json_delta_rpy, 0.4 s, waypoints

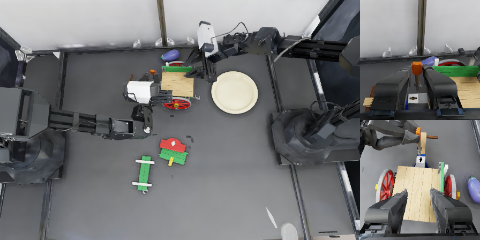R 222 -71 155, 1 80 -60, 100 0 1, 32. L 210 41 156, 97 -13 -19, -13 -99 4, 15. Camera -162 -30 810, 31 -1 -95, -6 -100 -1

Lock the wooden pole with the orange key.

{"right": {"position": {"x": 0.2, "y": 0.1, "z": 0.1}, "rotation": {"roll": 0.1, "pitch": 0.0, "yaw": -0.1}, "grip": 0.53}, "left": {"position": {"x": 5.2, "y": 6.0, "z": -13.6}, "rotation": {"roll": 1.5, "pitch": -0.5, "yaw": 1.2}, "grip": 0.00}}
